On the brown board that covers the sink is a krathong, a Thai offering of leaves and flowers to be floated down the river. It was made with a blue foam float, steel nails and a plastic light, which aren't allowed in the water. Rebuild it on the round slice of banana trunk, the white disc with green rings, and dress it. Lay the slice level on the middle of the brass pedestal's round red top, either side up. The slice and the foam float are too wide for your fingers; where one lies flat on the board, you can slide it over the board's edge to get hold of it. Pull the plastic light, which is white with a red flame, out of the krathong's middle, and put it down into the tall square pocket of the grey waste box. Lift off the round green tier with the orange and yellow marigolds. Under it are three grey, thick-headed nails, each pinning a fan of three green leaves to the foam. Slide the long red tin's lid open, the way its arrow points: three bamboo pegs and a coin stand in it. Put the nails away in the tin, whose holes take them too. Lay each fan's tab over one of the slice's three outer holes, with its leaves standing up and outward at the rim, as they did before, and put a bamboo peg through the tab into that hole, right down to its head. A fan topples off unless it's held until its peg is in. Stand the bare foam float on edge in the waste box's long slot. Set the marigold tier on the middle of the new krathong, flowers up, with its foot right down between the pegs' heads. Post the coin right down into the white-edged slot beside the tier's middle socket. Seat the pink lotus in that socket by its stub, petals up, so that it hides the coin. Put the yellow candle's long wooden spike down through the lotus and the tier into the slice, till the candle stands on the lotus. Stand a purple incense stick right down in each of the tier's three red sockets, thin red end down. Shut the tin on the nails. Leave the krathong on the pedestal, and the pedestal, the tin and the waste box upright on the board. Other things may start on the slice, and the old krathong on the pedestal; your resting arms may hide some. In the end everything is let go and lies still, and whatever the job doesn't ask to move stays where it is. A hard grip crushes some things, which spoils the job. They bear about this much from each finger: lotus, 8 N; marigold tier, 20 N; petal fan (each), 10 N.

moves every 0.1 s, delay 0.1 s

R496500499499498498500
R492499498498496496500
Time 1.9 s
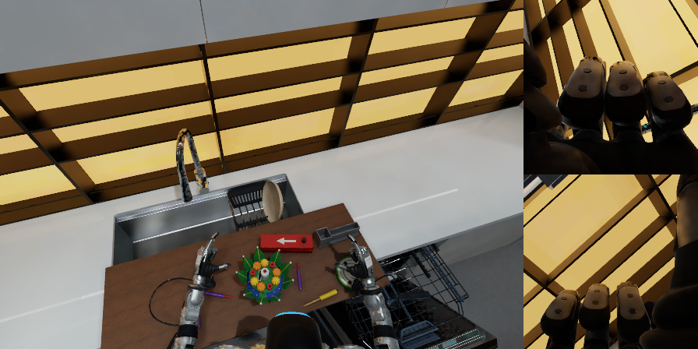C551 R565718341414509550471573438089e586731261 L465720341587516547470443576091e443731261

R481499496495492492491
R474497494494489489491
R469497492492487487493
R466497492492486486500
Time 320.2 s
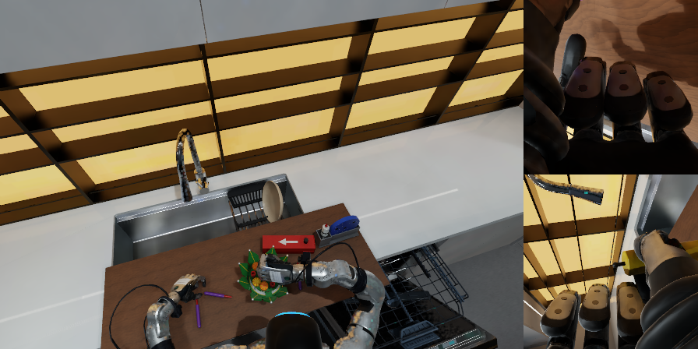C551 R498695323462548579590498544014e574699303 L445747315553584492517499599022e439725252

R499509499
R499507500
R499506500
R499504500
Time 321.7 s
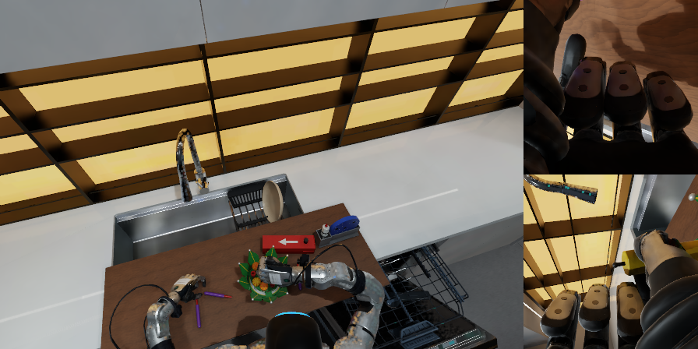C551 R498698323462549579589497545014e574701302 L445747315553584492517499599022e439725252

R501506498
R501507498
R500509499
R500511499
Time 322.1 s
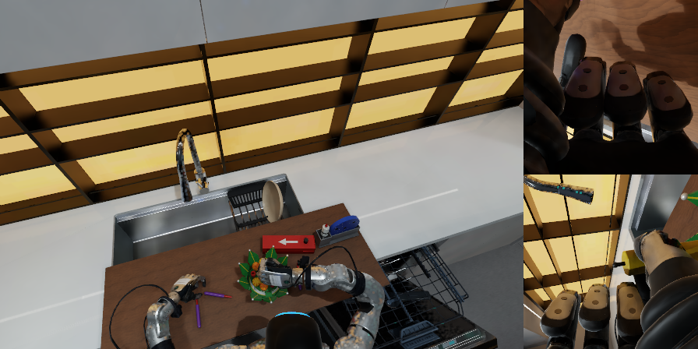C551 R498700322462549579590498545014e575703302 L445747315553584492517499599022e439725252

R499512499
R499511499
R499510499
R499510499
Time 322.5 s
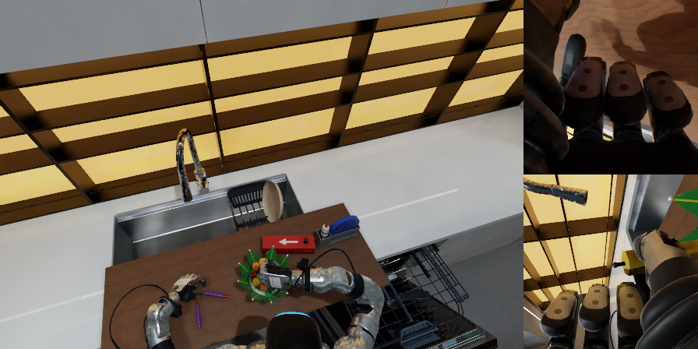C551 R499704323463549579590498544014e575706301 L445747315553584492517499599022e439725252

R499506498
R499505498
R499506498
R499504499
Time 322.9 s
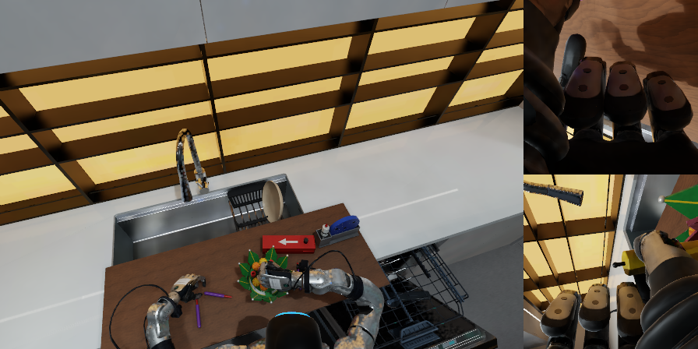C551 R499707322463549579590497544014e575708300 L445747315553584492517499599022e439725252

R499504499
R499505498
R500505498
R499503498
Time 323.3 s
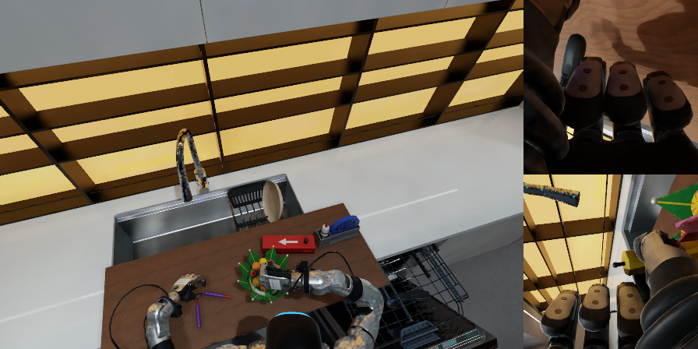C551 R499709323463549579590497544014e576710300 L445747315553584492517499599022e439725252

R499501499
hold
hold
hold
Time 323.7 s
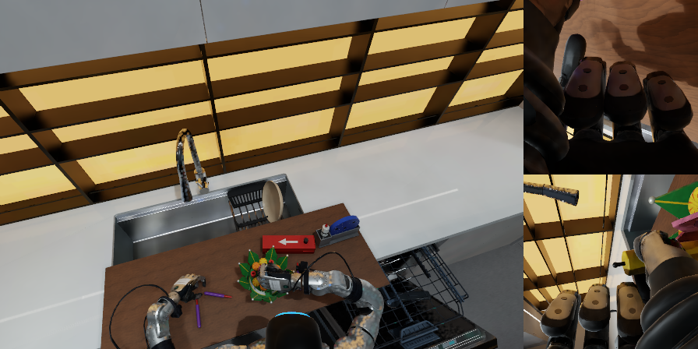C551 R498710322462549579590497544014e576710299 L445747315553584492517499599022e439725252

R500500498500499501518
R500500498500500501518
R500499498500500500512
hold
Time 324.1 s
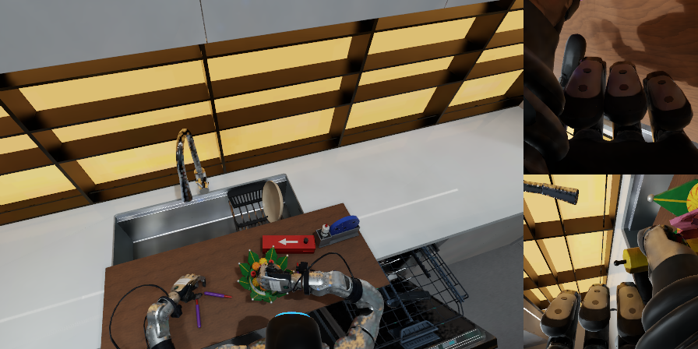C551 R498710322462549579590498545024e576711299 L445747315553584492517499599022e439725252

L501502499499500499500
L502504499
R502498496 L506508498
R504496493 L508511498499500498500
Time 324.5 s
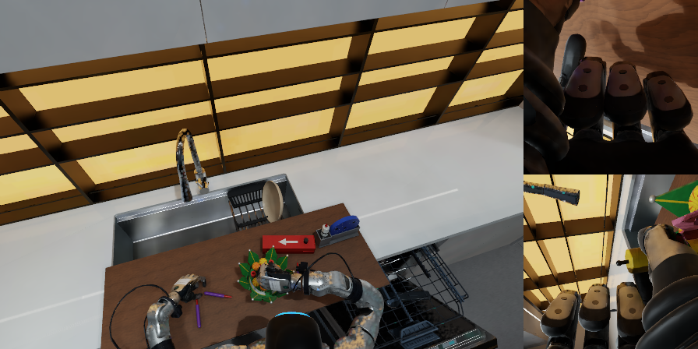C551 R498710322462549579590498544024e576710299 L445747315553584492517499599023e439725251

R507492487499499500500 L510513498500500499493
R509489483 L510513498500500499493
R512491485493499500500 L509511498500501500494
R513494487489500500500 L506509499
